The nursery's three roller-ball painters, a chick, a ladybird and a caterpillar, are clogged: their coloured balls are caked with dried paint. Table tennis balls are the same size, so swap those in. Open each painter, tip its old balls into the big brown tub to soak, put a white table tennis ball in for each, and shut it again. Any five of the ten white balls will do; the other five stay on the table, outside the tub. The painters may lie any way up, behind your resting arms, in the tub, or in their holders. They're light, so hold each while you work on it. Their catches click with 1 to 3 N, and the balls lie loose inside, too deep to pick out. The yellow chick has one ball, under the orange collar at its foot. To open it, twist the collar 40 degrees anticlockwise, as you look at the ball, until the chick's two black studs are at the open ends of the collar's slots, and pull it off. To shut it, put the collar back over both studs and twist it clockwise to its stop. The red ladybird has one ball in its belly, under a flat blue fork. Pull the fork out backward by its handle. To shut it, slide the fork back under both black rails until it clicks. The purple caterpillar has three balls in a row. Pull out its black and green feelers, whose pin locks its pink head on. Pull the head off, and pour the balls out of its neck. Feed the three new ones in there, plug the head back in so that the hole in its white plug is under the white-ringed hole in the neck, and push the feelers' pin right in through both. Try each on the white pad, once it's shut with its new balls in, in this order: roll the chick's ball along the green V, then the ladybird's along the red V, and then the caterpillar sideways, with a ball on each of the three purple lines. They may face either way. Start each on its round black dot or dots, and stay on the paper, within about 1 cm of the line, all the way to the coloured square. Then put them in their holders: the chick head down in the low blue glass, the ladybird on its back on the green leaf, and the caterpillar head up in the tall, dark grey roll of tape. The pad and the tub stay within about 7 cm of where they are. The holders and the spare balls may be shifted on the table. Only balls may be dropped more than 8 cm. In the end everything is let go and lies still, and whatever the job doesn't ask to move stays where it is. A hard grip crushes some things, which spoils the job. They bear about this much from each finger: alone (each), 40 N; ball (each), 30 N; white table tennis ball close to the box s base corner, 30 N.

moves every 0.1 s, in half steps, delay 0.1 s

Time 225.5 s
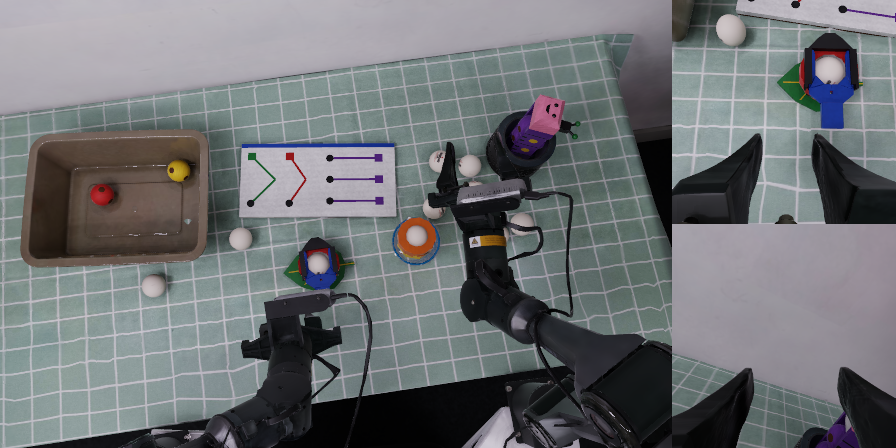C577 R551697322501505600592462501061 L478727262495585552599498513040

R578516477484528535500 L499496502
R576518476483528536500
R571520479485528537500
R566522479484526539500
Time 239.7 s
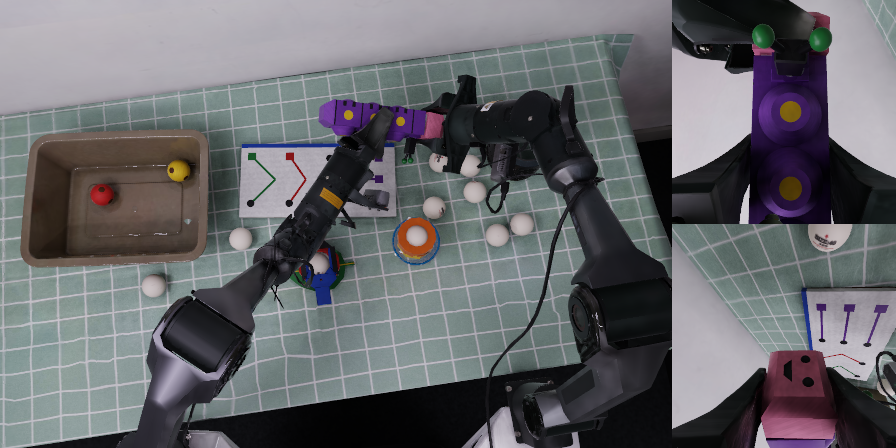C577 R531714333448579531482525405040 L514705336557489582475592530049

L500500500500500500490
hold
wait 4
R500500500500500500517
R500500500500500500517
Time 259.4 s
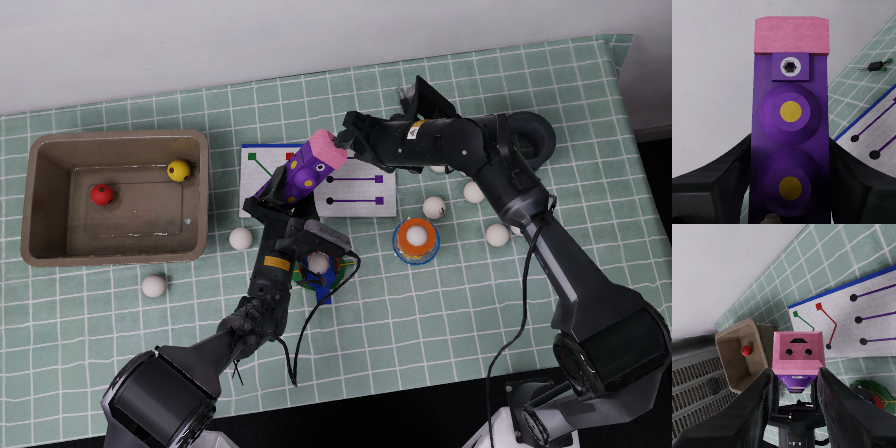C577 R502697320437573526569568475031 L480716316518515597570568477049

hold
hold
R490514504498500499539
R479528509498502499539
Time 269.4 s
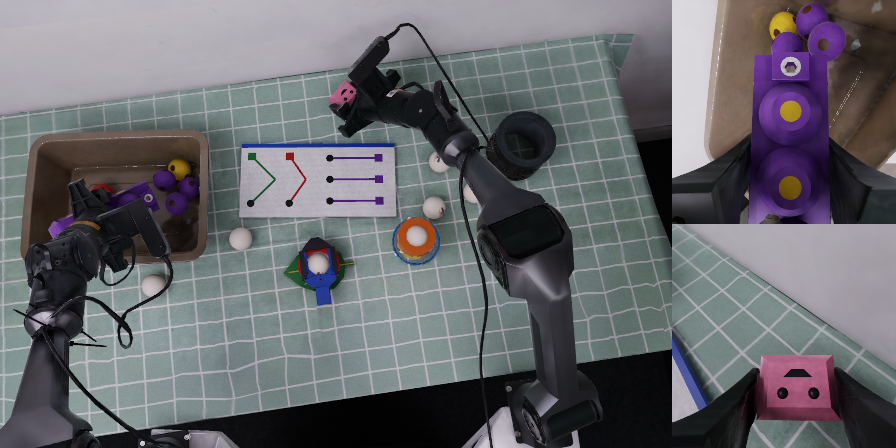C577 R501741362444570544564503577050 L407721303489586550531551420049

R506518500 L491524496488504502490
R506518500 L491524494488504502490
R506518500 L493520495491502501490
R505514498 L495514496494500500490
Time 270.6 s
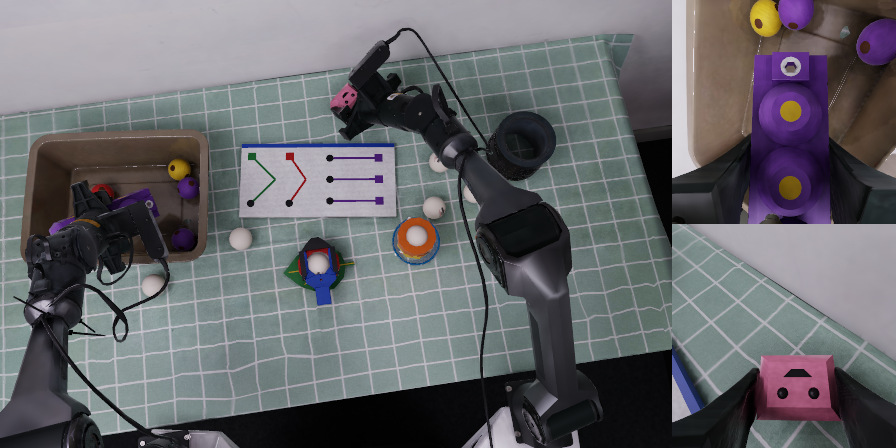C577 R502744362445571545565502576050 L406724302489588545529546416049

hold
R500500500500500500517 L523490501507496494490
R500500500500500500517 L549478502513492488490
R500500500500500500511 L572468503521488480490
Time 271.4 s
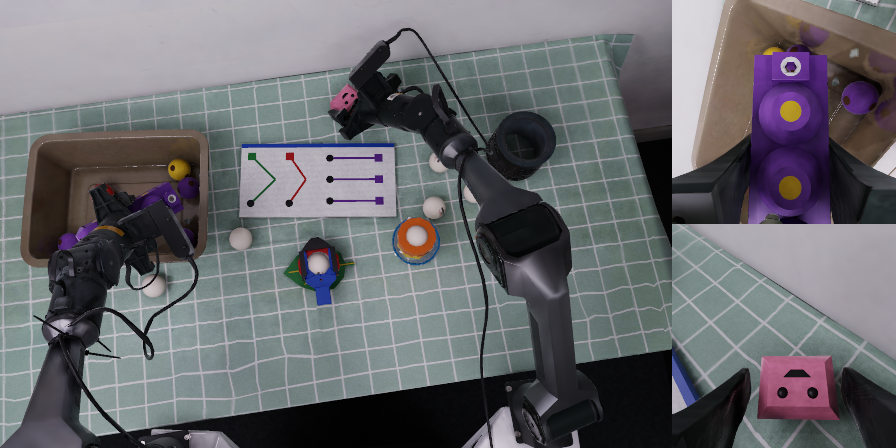C577 R502745361445571544565503576065 L420719302496584555542551425049

R525466480 L579466506525490475490
R526454482 L581466507526492474490
R529450481 L585468508526492472490
R525456480 L580470510526494474490
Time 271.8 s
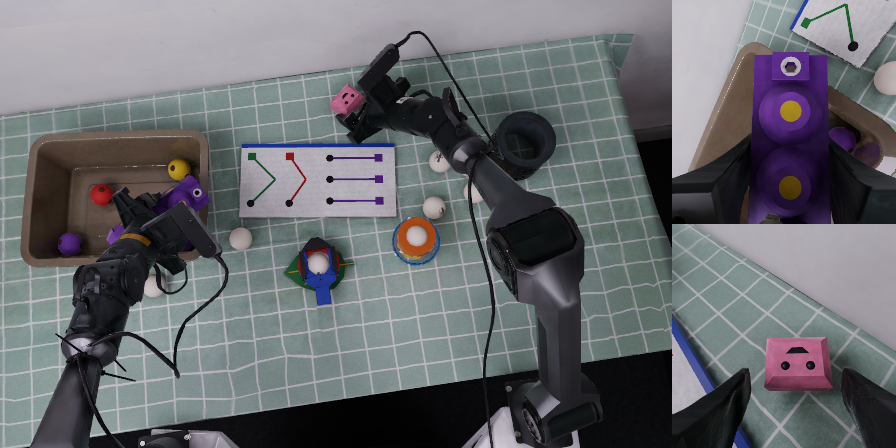C577 R506740358446571544566503575065 L433716303504577563552553433049

R540468475500500494500 L581470513526494472490
R554480472501500487500 L584470516527494470490
R560488472500500485500 L580472517526494472490
R571500474499500480500 L580474521526496472490
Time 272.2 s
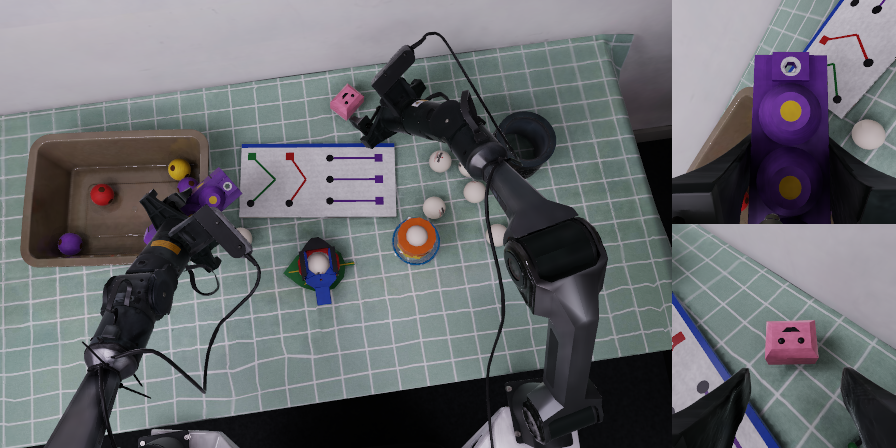C577 R514736353450574545566499575065 L447713304513568572560552440049

R579508475498502478500 L581476524526496472490
R582512477497502475500 L580482525526496474490
R581498474493506480500 L581488528524496473490
R579482469488510487500 L581490530524498471490
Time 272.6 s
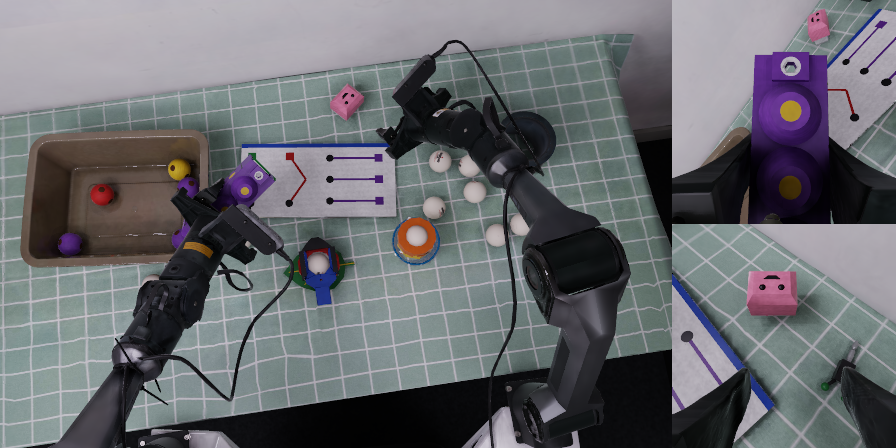C577 R527738349460581543567493574065 L460711308520557580568551447049

R573472467484512491500 L580490532524498471490
R563460454478512496500 L583488531526500472490
R552454445473510498500 L585488530526502472490
R544452442472508500500 L581484528526502472490
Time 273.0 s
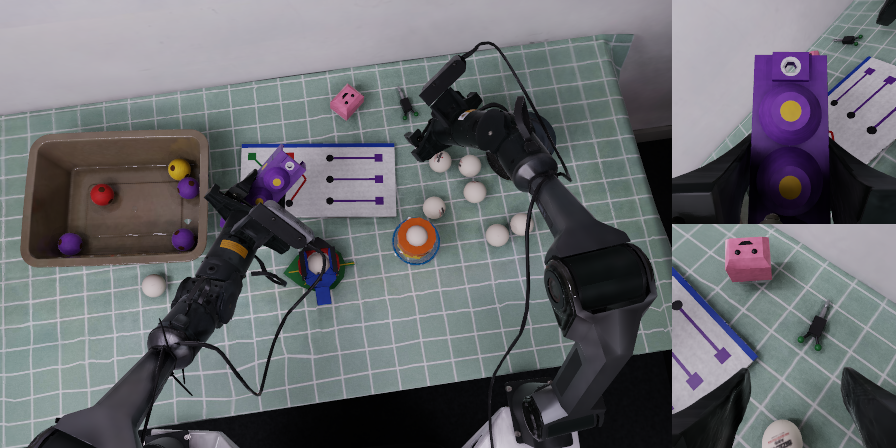C577 R538732343466586538572498569065 L473712313527545585575546452049

R541464441473500493500 L584484527527504470490
R540474443474494485500 L587484524525506469490
R534480451479490483500 L581484519523506470490
R531498461484488481500 L581486513523508470490
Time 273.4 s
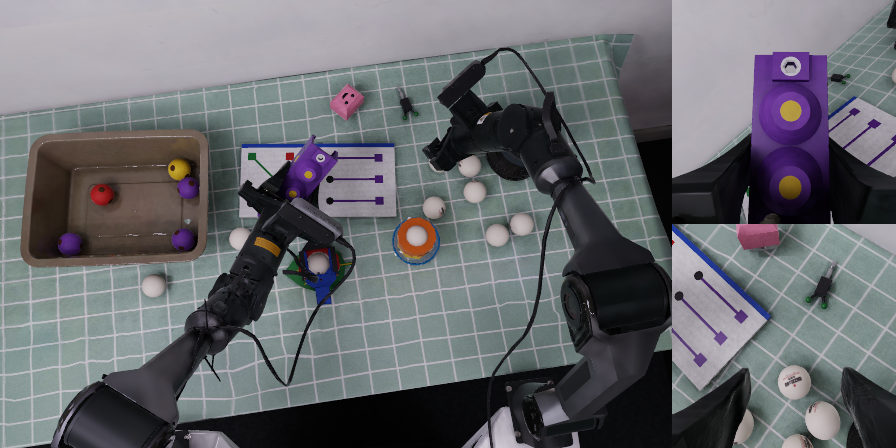C577 R544728334471592524571504570065 L486714317534532588580539454049

R524512471487486480500 L577488507521508470490
R522518478490486483500 L570490502518508471490
R515514484493488486500 L551486501516506476490
R505522493495492491500 L541484499514506480490
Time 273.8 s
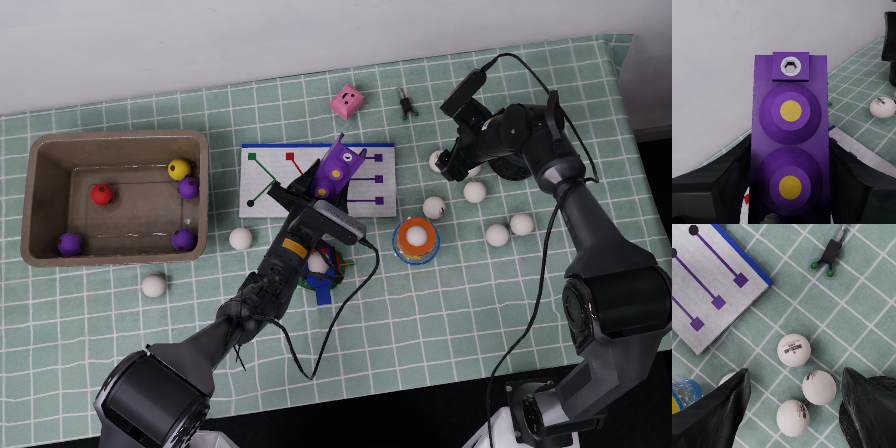C577 R548729330478596518568502574065 L496716318541522589583531454049

R496526499495496496500 L538484498512506481490
R494530500 L536484495511506483490
R492526503 L533484494510506485490
R494524504 L528484494510506485490
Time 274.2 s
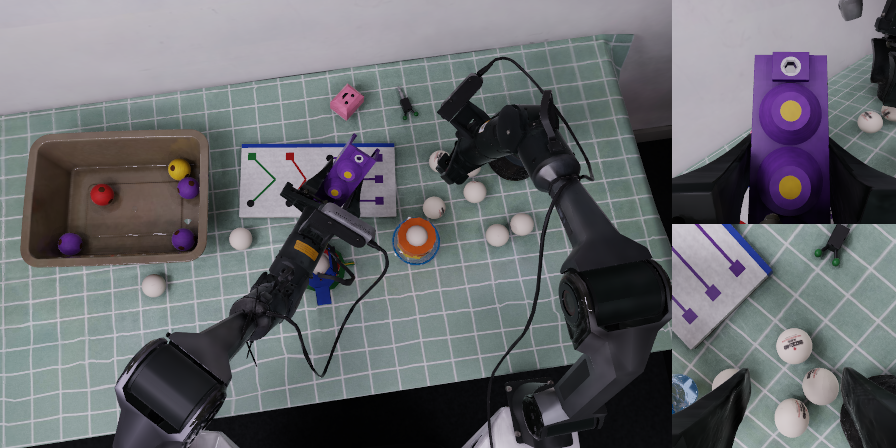C577 R548733330479596516567503574065 L501717318544516588584527453049

R495522502 L527484496510506487490
R496522500 L526484495510506487490
R494522500 L526482495510506487490
R494520500 L522482494509504488490
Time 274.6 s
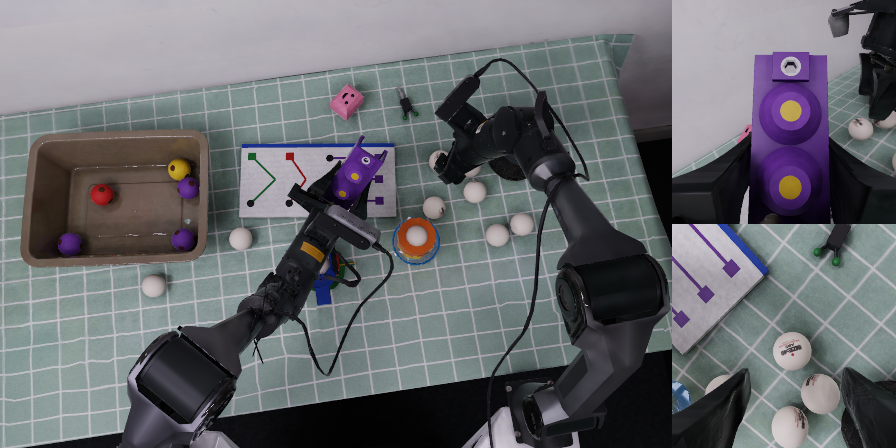C577 R548736331479596516567502574065 L504717318547513587584523451049

R494516498 L517480494508502490490
R496510499 L513480494509502493490
R496508499 L508480497509502495490
R497506497 L505480498507502494490
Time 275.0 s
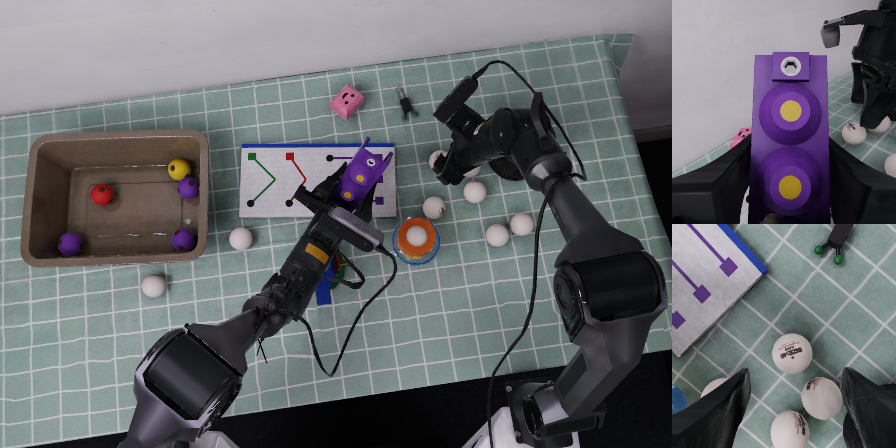C577 R548737331479597516567502574065 L505717317548511587584522451049

R497506497 L505480498507500494490
R496504499 L505480498506500496490
R496504499 L503484497506500496490
L503488497
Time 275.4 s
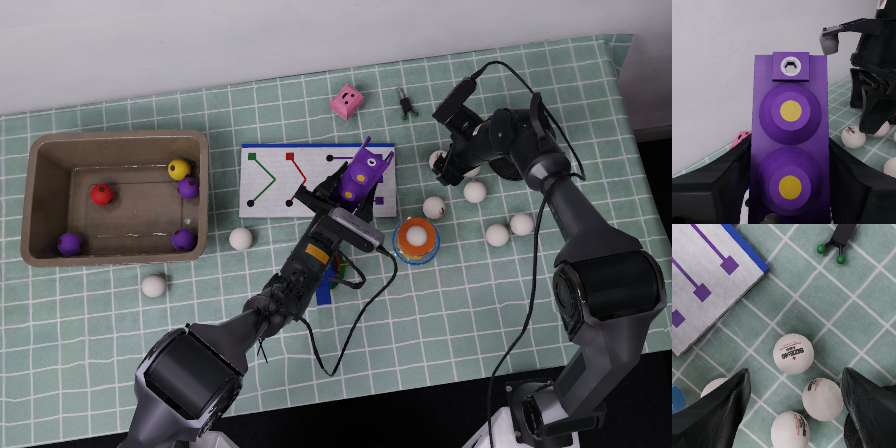C577 R547737331479597515567502575065 L506716317549509587584522451049

L501492498
hold
hold
hold
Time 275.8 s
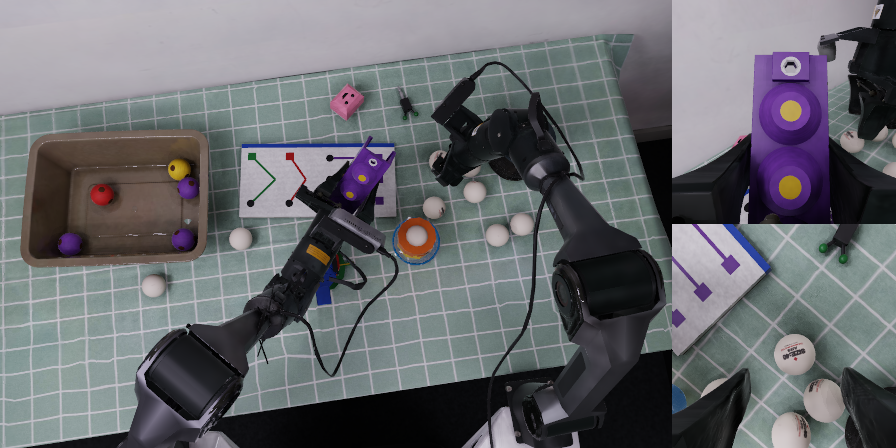C577 R547738331479597515566502575065 L506715317549508587584522451049

R497514501500498500493
R494528504501498498493
R491536505
R491536505
R494530504
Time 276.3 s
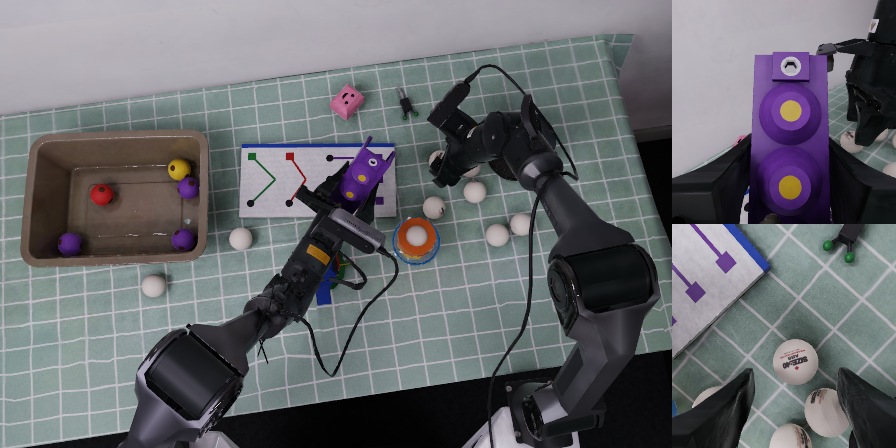C577 R546743331480597515566502575059 L506715317549508587584522451049

R497518503
R497512503
R497512503
R497516503
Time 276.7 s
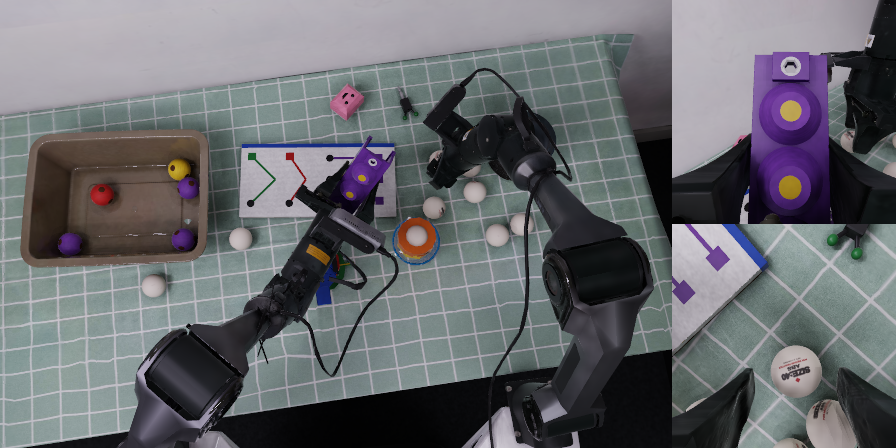C577 R546745332480597515566501575059 L506715317549508587584522451049

R497518503
R497518503
R497512501
R497506501
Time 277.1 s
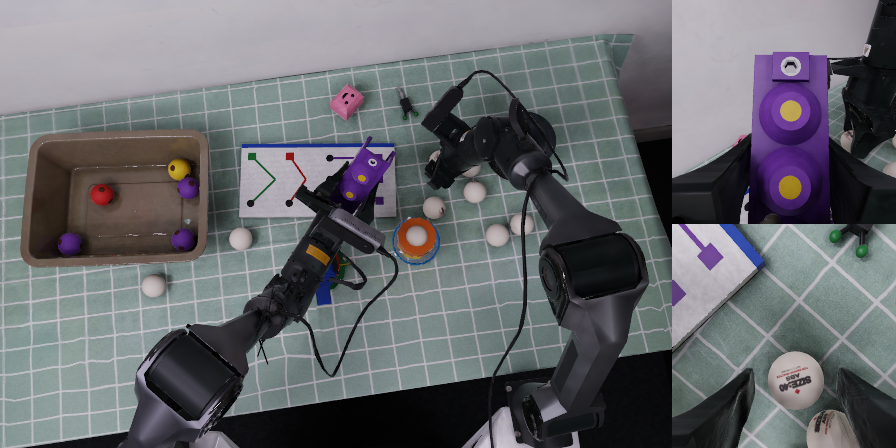C577 R545748332480597515566501575059 L506715317549508587584522451049

hold
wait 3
R500500500500500500495
R500500500500500500495
R500500500500500500492
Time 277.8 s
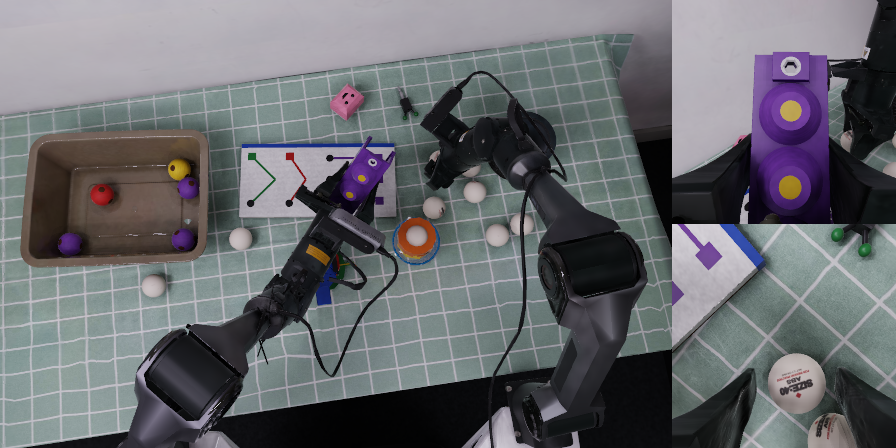C577 R545749332480597515566502575055 L506715317549508587584522451049

R500500500500500500492
R500500500500500500492
R500500500500500500492
R500500500500500500492
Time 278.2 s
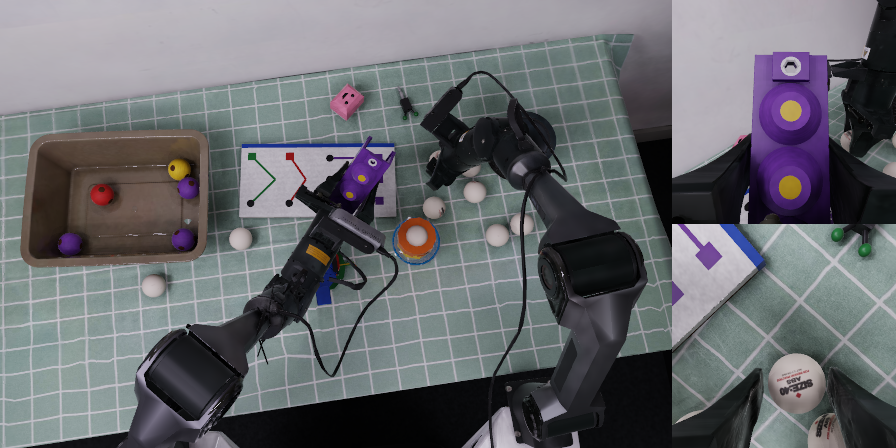C577 R545749332480597515566502575043 L506715317549508587584522451049

R500500500500500500492
R500474500500500500492
R501448498500500500492
R494418498499506504495
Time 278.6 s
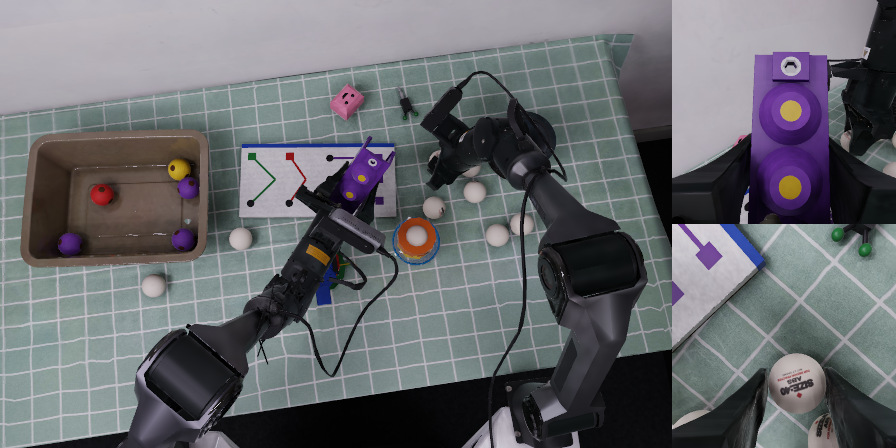C577 R545747332480597515566502575039 L506715317549508587584522451049

R488392502500514506506
R478390500497524512500
R473398498494534515500
R468410494493538519500
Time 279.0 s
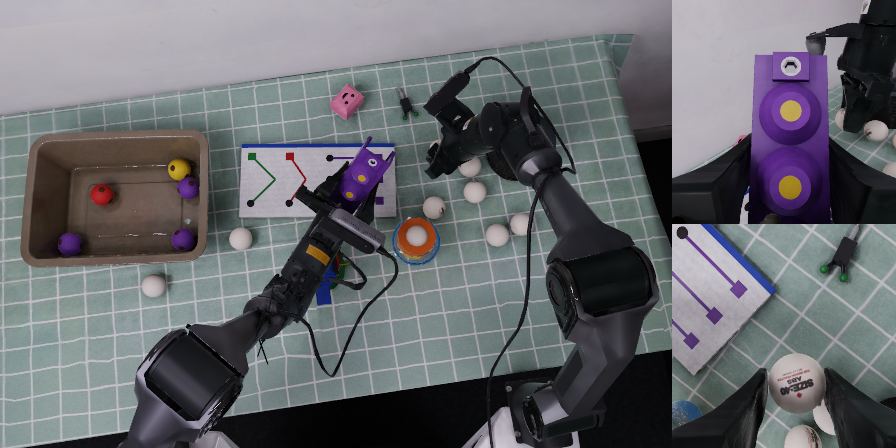C577 R542732332476596516573507568039 L506715317549508587584522451049

R465416490490540520500
R463416490491542522500
R461416491490542524500
R462416492490542524500
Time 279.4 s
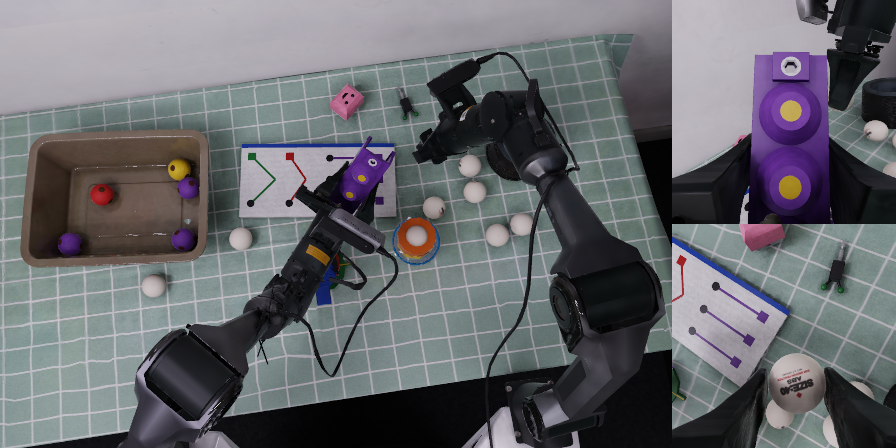C577 R536721331470594517586518548039 L506715317549508587584522451049

R462416492490542524500
R462416492490542524500
R462416492490540524500
R461418489491540522500
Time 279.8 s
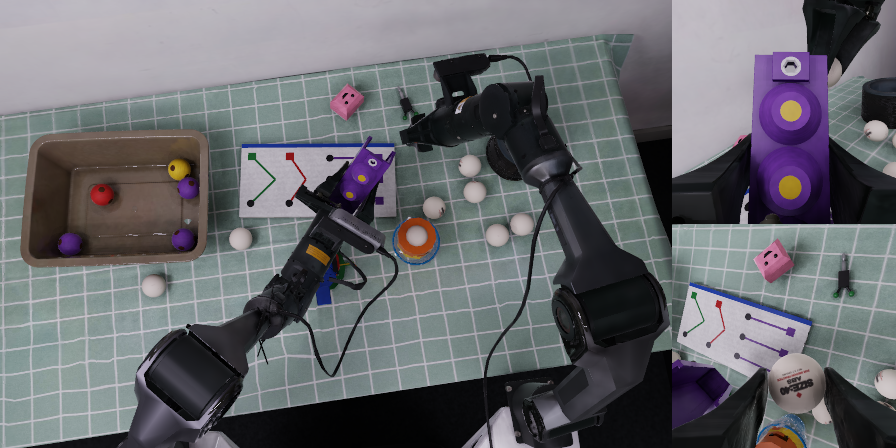C577 R529710331463591520591532525039 L506715317549508587584522451049

R462418487491540522500
R459426484491540522500
R459432479490538524500
R462462476493528519500
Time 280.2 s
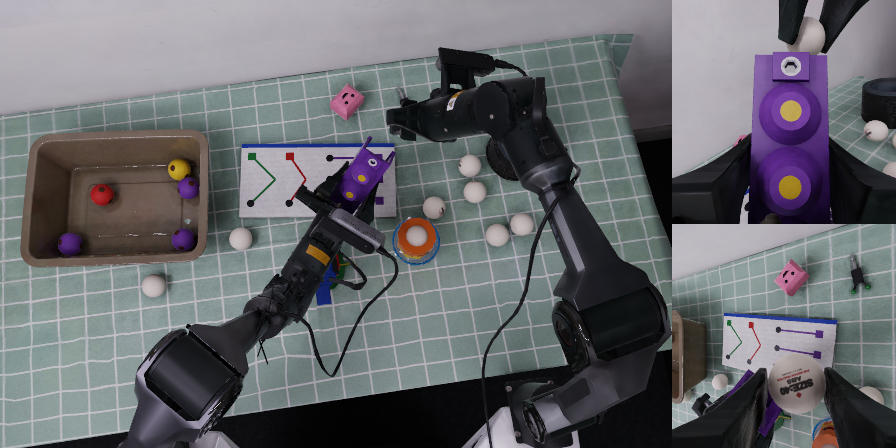C577 R522700328458587525590543503039 L506715317549508587584522451049

R468486477496518511500
R475502481500512506500
R485504488500508504500
R492504493
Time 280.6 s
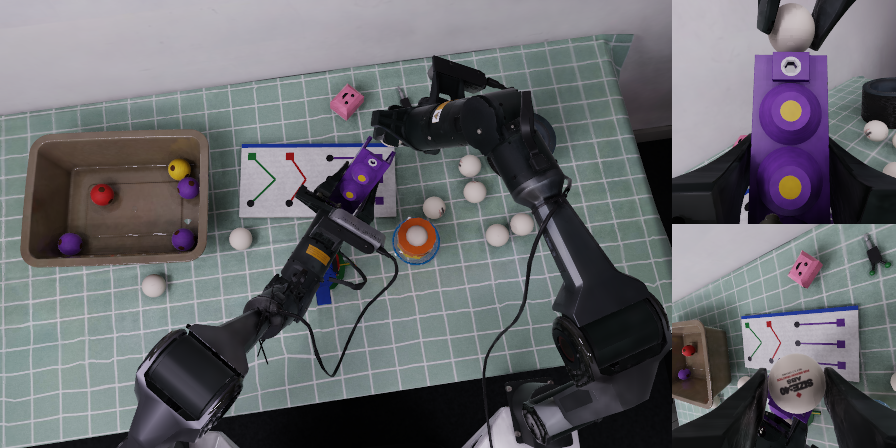C577 R517700325456586525588547494039 L506715317549508587584522451049

R496502494
R496502494
R494502493
R494502493
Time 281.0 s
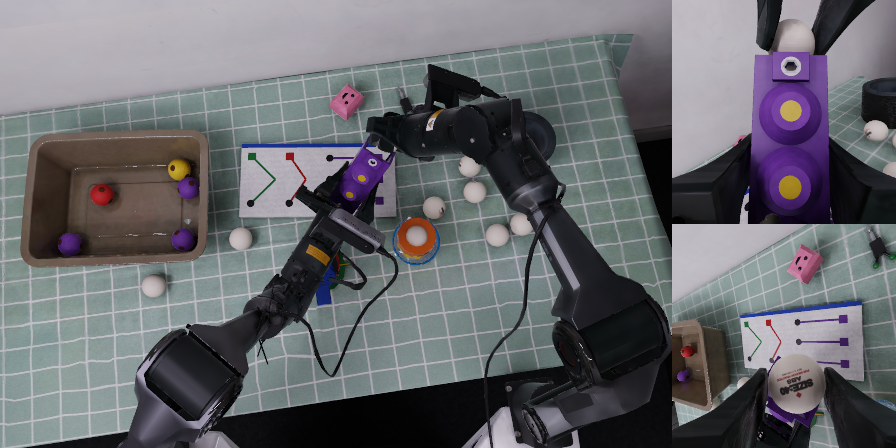C577 R516703324456586525588547493039 L506715317549508587584522451049

R494502493
R498500495
R499494497
R502490501
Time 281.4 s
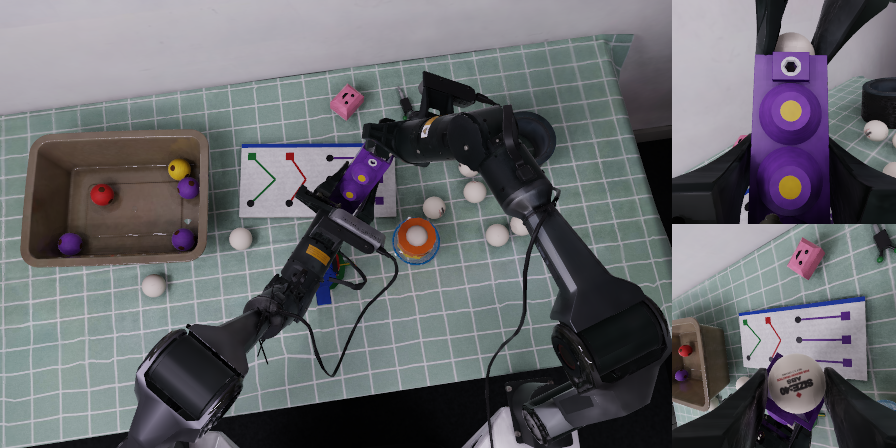C577 R515705323456586526588547493039 L506715317549508587584522451049

R503490499
R503488499
R503490499
R502490501
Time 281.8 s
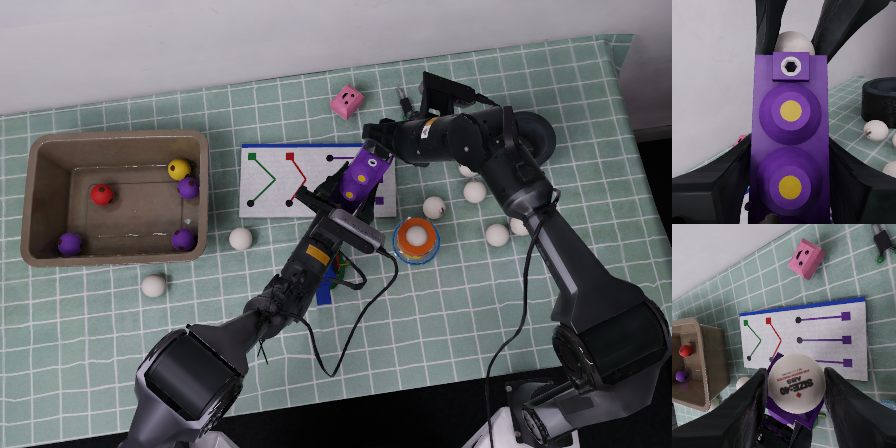C577 R515704323455585526588548493039 L506715317549508587584522451049

R502494501
hold
hold
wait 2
R500500500500500500518
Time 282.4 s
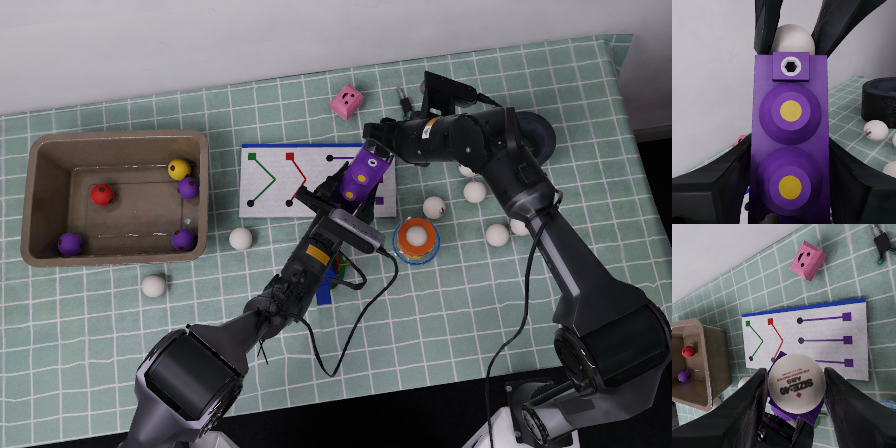C577 R515703323455585527587548493039 L506715317549508587584522451049

R498500499500500500518
R498500499500500500510
hold
hold
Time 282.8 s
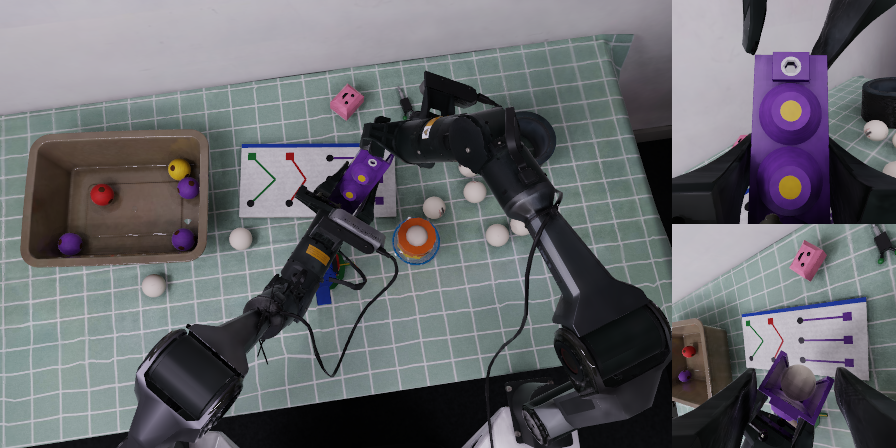C577 R514703322455585527587548493056 L506715317549508587584522451049

hold
R511480511
R524462520
R539452526497504497500
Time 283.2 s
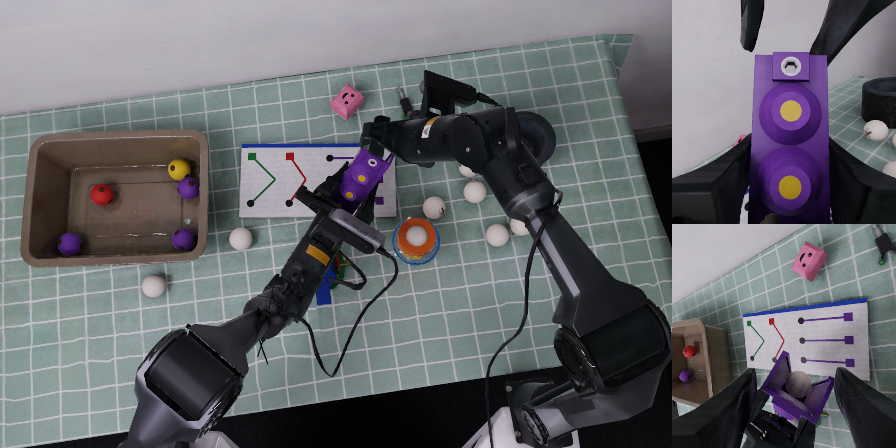C577 R515700324454585528587549494056 L506715317549508587584522451049

R551456529492510493500
R553496513483518484500
R552532499477524478500
R550564483474526474500
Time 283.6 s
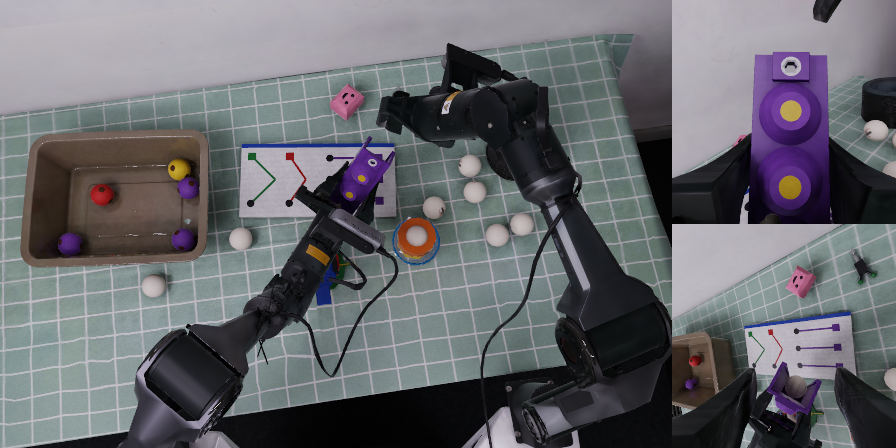C577 R522695327461588528589544485056 L506715317549508587584522451049

R549578474472526474500
R536566475478518480500
R535572467478514480500
R535578460476512480500
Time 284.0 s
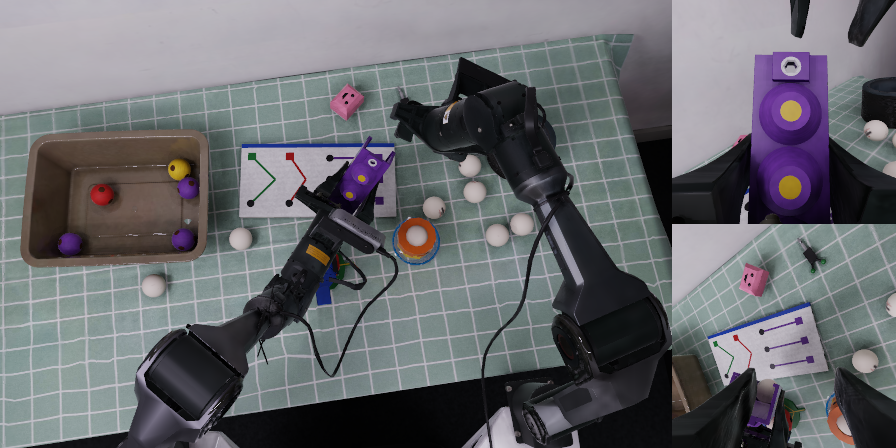C577 R529704324475594522590531470056 L506715317549508587584522451049

R535576460476512480500
R535574460476510480500
R539576457477510478500
R540578454477510478500
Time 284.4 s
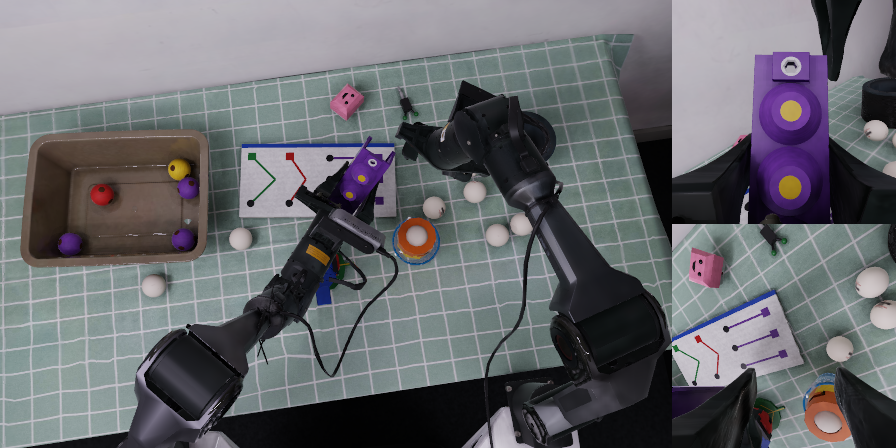C577 R534714317486598513591518462056 L506715317549508587584522451049

R537582456478510480500
R530578462481508484500
R524572471484506485500
R520558478487504489500
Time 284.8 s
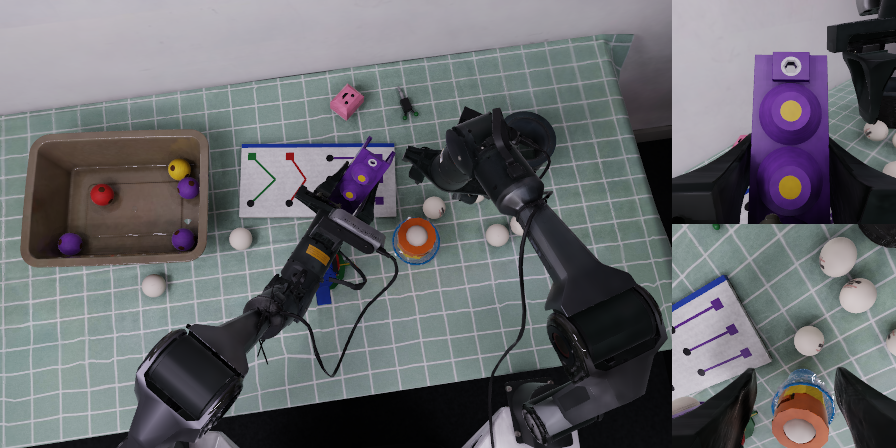C577 R539725311495600504590506456056 L506715317549508587584522451049

R512550485492502493500
R507544492495500496500
R504542495
R504538495
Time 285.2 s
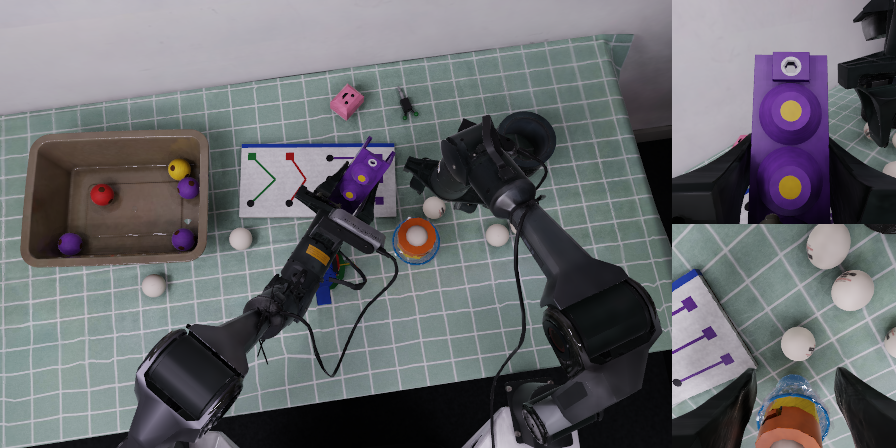C577 R540730310497600502590503456056 L506715317549508587584522451049

R504534495
R505532493495500496500
R505530493495500496500
R505532493495500496500
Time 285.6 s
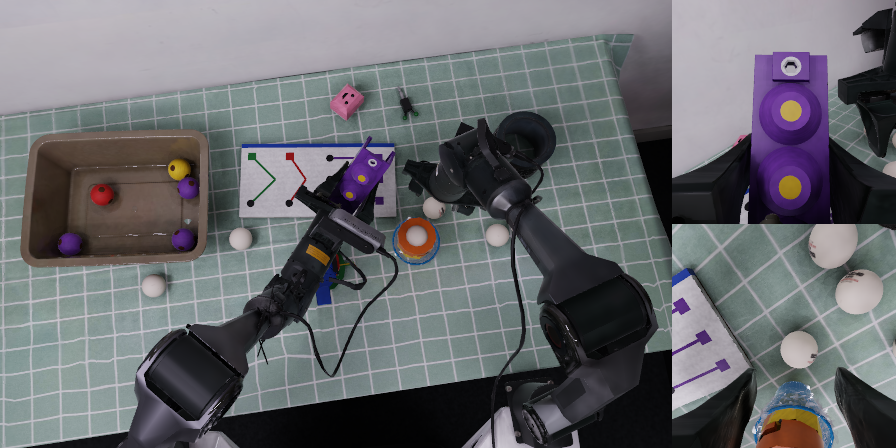C577 R540734310498600502590503456056 L506715317549508587584522451049

R505526493494500498500
R505520493
R505516493
R505514493
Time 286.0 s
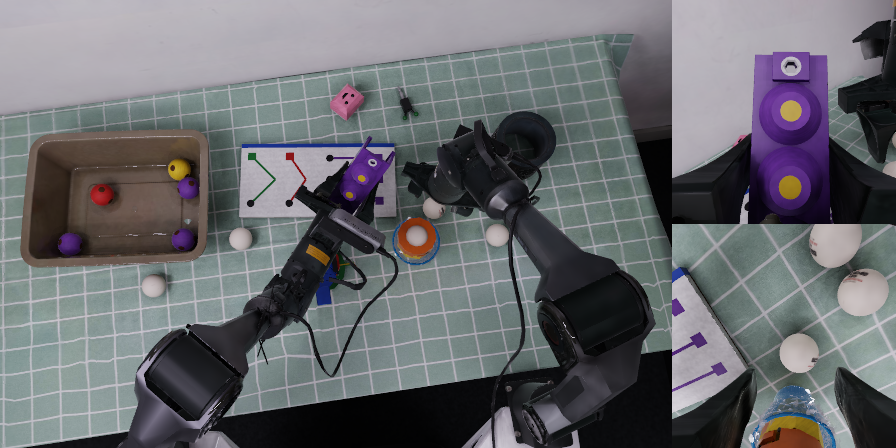C577 R540735310498600502590503456056 L506715317549508587584522451049

R505514493
R503512493
R502508494
R501504496
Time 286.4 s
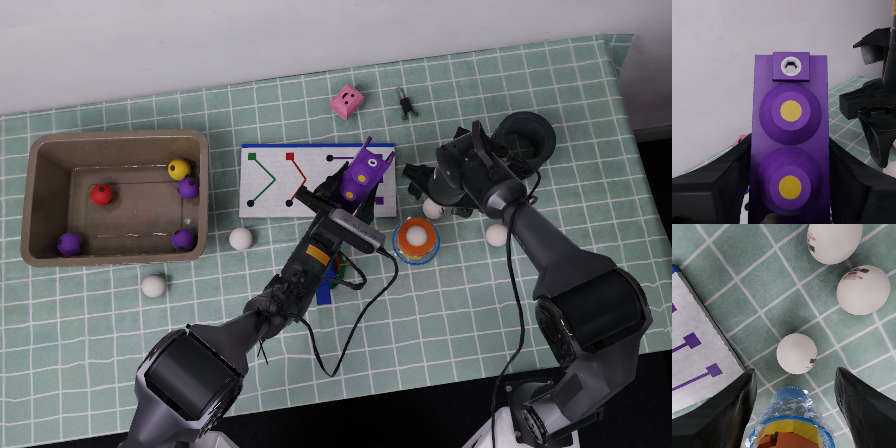C577 R541737309499600500590501456056 L506715317549508587584522451049

hold
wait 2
R500514500
R499530502
R499538502
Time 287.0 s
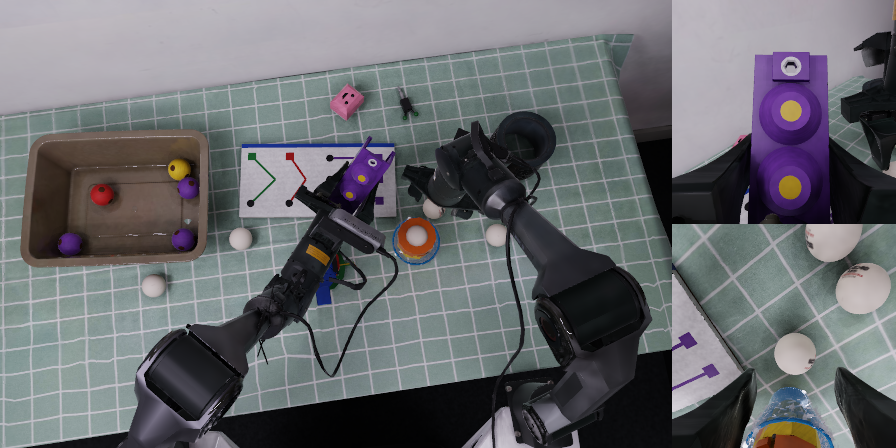C577 R541739309499600500590501456056 L506715317549508587584522451049

R499536504
R499528504
R499516504
R499514504
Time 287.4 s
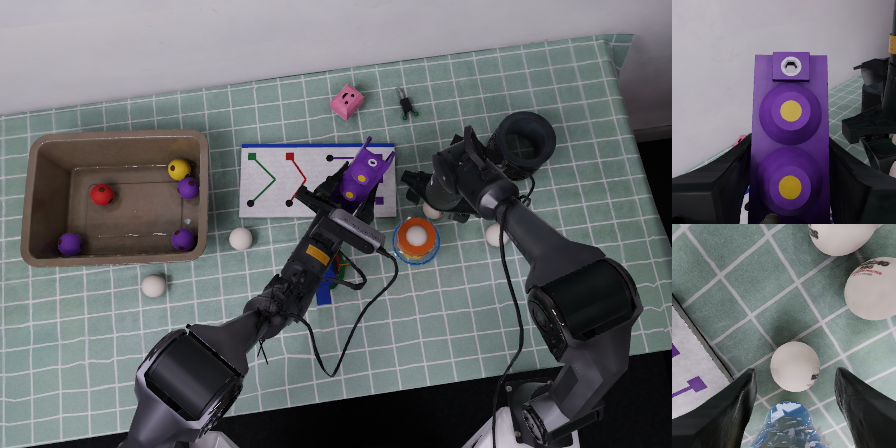C577 R541744308499600499590501456056 L506715317549508587584522451049

R499514504
R499516504
R499518504
R499518504
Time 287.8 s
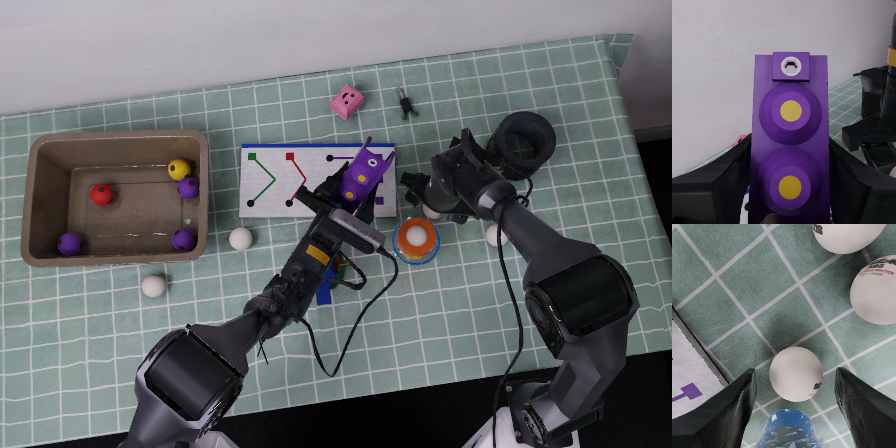C577 R541747309499600499590501456056 L506715317549508587584522451049

R499512502
R499504502
hold
hold
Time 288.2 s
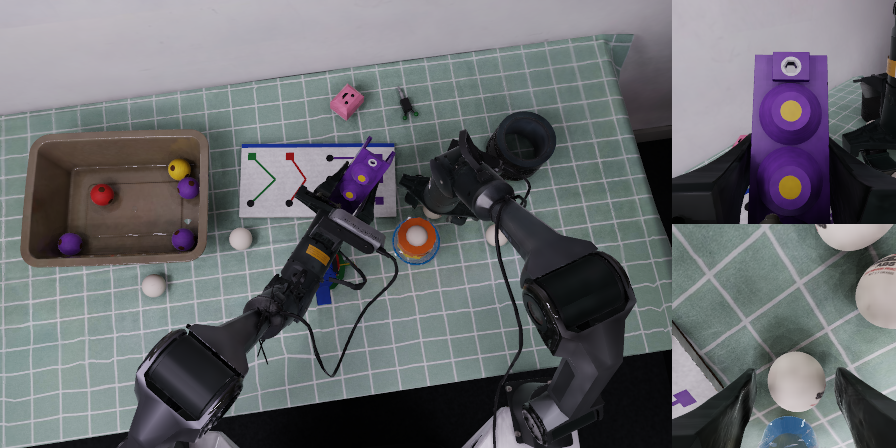C577 R541748309499600500590501456056 L506715317549508587584522451049

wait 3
R499500502500500500495
R500500500500500500495
R500500500500500500492
R500500500500500500492
R500500500500500500492
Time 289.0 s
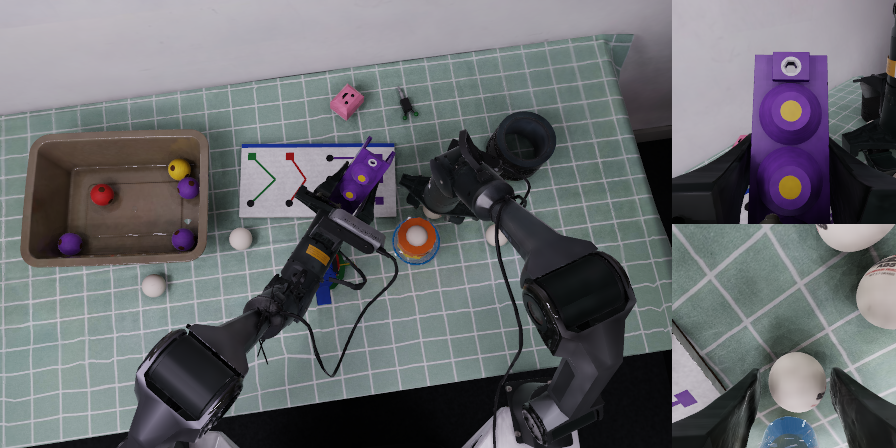C577 R541748309499600500590501456046 L506715317549508587584522451049

R500500500500500500492
R500500500500500500492
R500500500500500500492
R501474498500500500492
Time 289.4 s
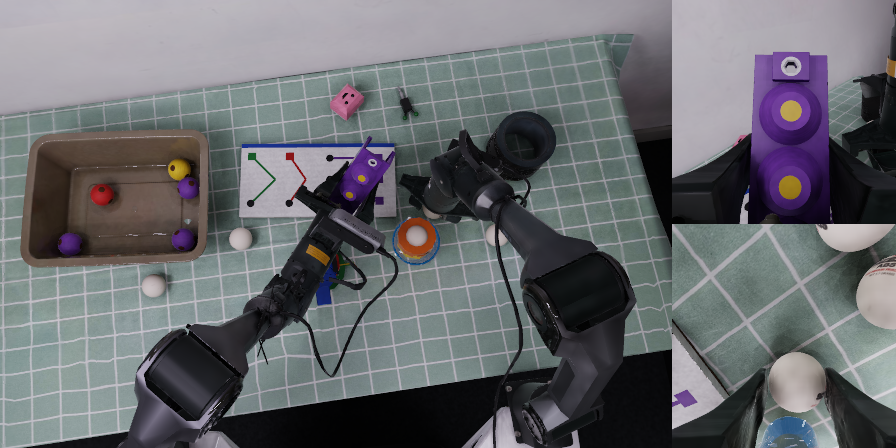C577 R541748309499600500590501456039 L506715317549508587584522451049

R501450498500500500495
R502420501506496500506
R504398506510490502500
R508388507520480504500
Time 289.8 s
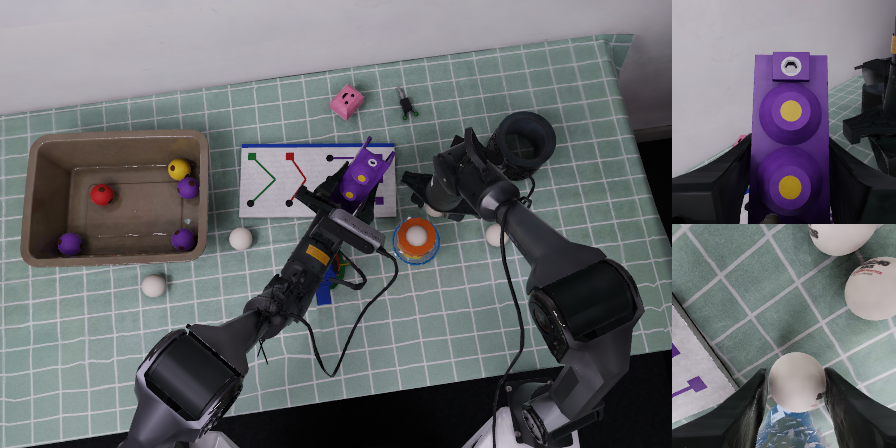C577 R541740309498600502590503457039 L506715317549508587584522451049

R512388509527472502500
R514394508532470502500
R518404503532468502500
R514410503532470502500
